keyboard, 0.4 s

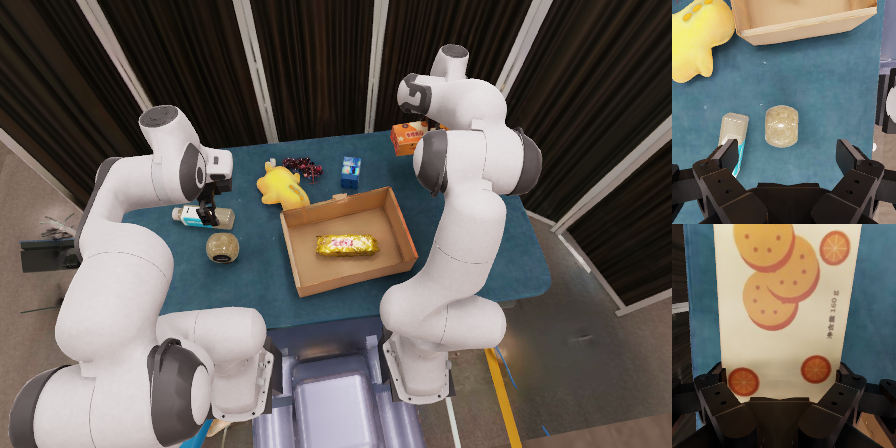R 288 994 859, -3 100 2, 21 3 -98, 78. L -317 841 492, 3 100 0, 10 -1 -99, 85. Camera 1155, -1 88 47, 100 1 0

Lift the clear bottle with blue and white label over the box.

R> a74 r2 s79 L> a36 f32 w25 e2 l4
